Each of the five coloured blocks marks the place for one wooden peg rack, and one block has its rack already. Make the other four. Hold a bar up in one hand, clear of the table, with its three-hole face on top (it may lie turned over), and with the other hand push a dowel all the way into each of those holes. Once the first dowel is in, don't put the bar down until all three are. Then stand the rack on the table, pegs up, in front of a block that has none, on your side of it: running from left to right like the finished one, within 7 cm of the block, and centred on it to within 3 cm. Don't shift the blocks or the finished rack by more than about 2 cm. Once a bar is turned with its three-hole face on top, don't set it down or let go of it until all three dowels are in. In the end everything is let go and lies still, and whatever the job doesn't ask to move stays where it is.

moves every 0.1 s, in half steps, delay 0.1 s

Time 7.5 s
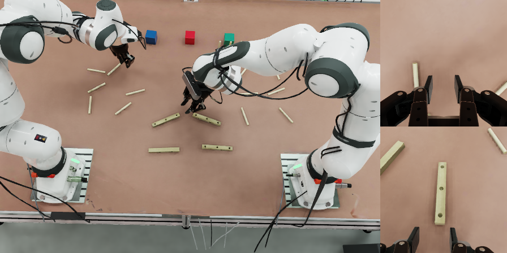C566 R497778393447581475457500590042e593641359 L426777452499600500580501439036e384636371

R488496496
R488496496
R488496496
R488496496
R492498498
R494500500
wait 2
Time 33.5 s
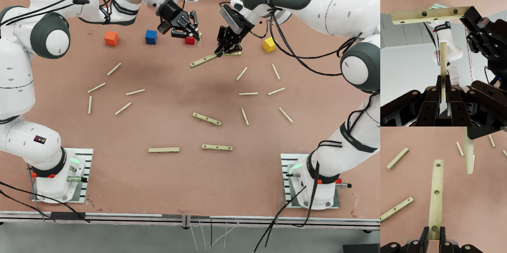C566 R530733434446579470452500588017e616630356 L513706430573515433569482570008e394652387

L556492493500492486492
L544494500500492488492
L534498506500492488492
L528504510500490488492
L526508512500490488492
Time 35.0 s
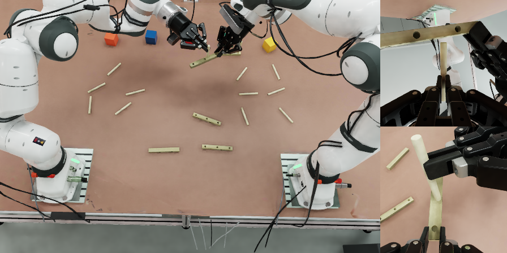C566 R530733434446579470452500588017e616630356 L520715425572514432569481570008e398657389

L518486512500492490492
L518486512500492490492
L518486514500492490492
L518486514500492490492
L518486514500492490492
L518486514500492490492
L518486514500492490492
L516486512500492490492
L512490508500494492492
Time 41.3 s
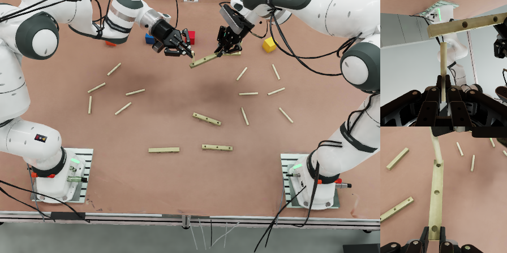C566 R530733434446579470452500588017e616630356 L506714417575510435565478572008e389645381

L502512502
L502512502504500500492
L504512502
L504512502
L504512502
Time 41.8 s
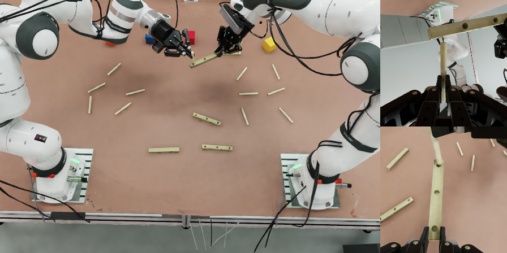C566 R530733434446579470452500588017e616630356 L505714417575510435565477572008e389645381

L504514502
L504514504
L504514504
L504514504
L504514504
L504514504
L504512504
L504512504
L504512502
L504512500
L504512500
L504512500
L504512500
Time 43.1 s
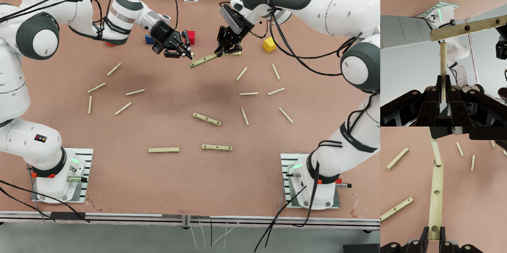C566 R530733434446579470452500588017e616630356 L505715416575510435565477572008e389645381

L504510500
L504510500
L502510500
L502510500
L502508498
L502508500
L504508500
L504508500
L504508500
L504508500
L504508500
L502506500
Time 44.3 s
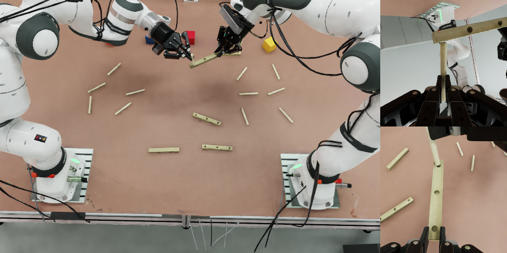C566 R530733434446579471452500588017e616630356 L505716416575510435566477572008e389645381

L502506500
L502504500
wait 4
L500498500
L500494500
L498488498
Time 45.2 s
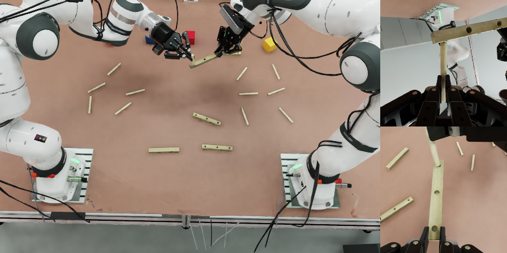C566 R530733434446579471452500588017e616630356 L506716416575511435565476572008e390645381

L498484498
L498482502
L500480506
L500480508
L502480512
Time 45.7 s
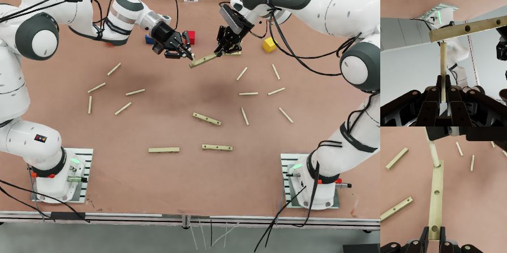C566 R530733434446579471452500588017e616630356 L506716416576512436565476572008e390644380

L502482510
L502484510
L502484510
L502484510
L502484510
L502486508
L500490506
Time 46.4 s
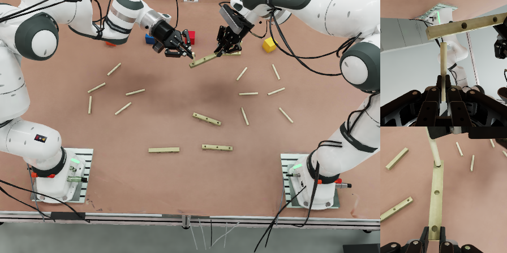C566 R530733434446579471452500588017e616630356 L506714417576512436565475572008e389644380

L498494502
hold
L496500498
L496502498
hold
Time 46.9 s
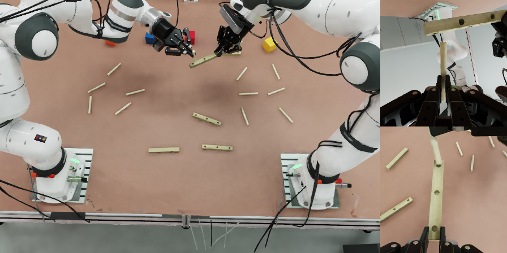C566 R530733434446579471452500588017e616630356 L506713417576512436565476572008e389644380

L498504500
L498504500
L498504500
L498504500
hold
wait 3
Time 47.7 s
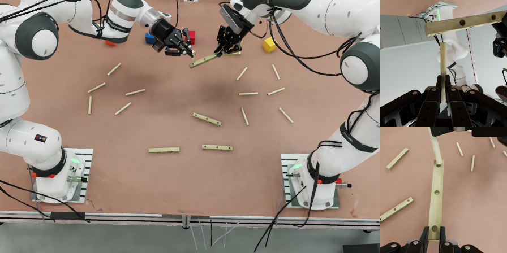C566 R530733434446579470452500588017e616630356 L506713417576511435565477572008e389644380

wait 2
L498504502
L496508502
L496510500
L496512500
L498512500
L498512500
L498510500
L498510500
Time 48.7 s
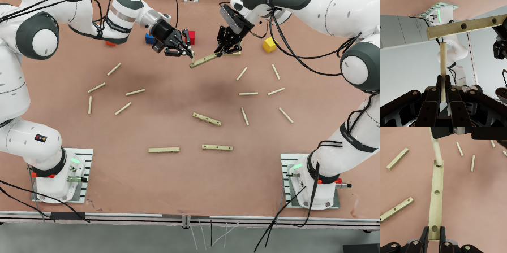C566 R530733434446579470452500588017e616630356 L506714417576511435565478572008e389645381

L498510500
L498510500
L498510500
L498510500
L500510500
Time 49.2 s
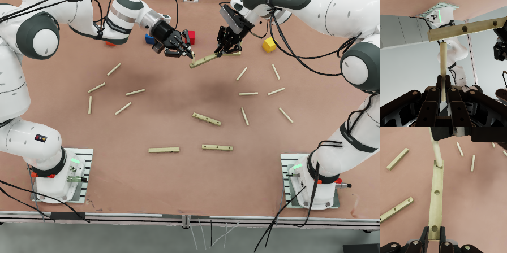C566 R530733433446579470452500588017e616630356 L506715417575511435565478572008e389645381

L500510502
L500508502
L500506502
L500504502
hold
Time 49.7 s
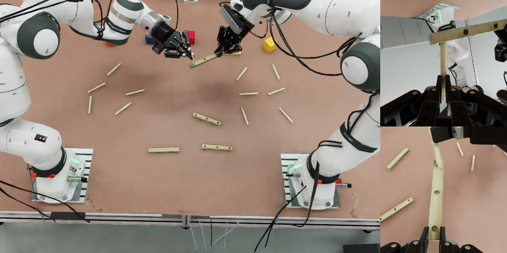C566 R530733433446579470452500588017e616630356 L506716417575511435566477572008e389646382

L500504502
L500504502
L500504500
L500504500
L500506498
L498506496
L498506496
L498506494
L498506494
L498506492
L496508492
L496508490
L496508490
L496508490
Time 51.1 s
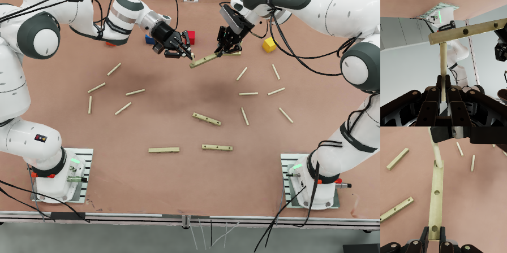C566 R530733433446579470452500588017e616630356 L505716417575511435566476572008e389646382

L496508490
L496508490
L496506492
L498504494
L498502496
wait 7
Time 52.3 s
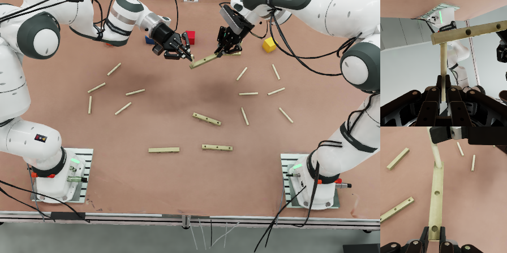C566 R530733433446579470452500588017e616630356 L505717416575511435566476572008e389646381

R498498504
R500498504
R500498504
R500498506
R502498506
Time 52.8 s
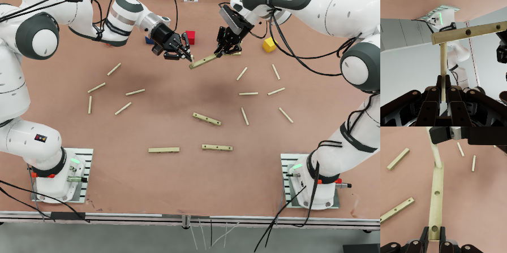C566 R530733433446579470452500588017e616630356 L505718416575512435565477572008e389645381

R502498506
R502498506
R502498506
R502498506 L502500500
R502500506
R502500506
R502500506 L502502498
R502500506
R502500506
R502500506
R502500506
R502500506
R502500504
R502500504
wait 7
L502500502494500500492
L502500506486500500492
L502498510480502500492
L502498512474502500492
L502496516472504502492
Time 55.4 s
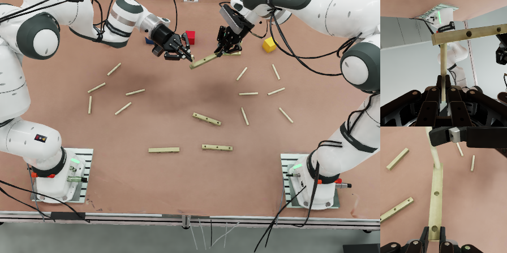C566 R530733433446579470452500588017e616630356 L505718416576510436564478573008e390646382

L500494518470504502492
L500494518470504502492
L500492520468504502492
L500492518476504502492
L498492514482504500492
